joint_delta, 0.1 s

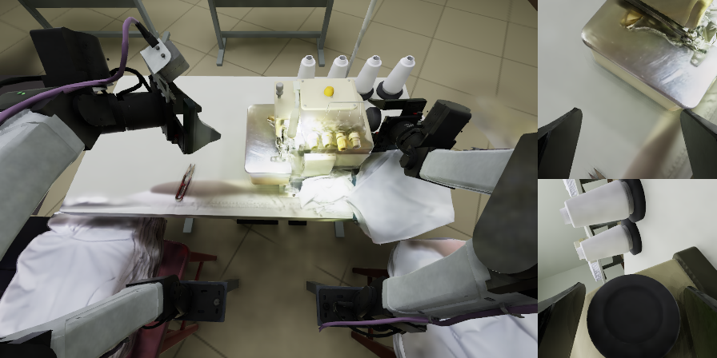R joints -19 106 48 30 -25 81, 469 -261 92, 90 14 -42, -43 0 -90, 87. L joints 10 80 65 -33 55 40, 353 146 211, 52 -74 -43, -81 -59 3, 86. Camera 68 -3 554, 41 3 -91, 3 -100 -2

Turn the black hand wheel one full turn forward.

R499500499503503499501 L500500500500500500501
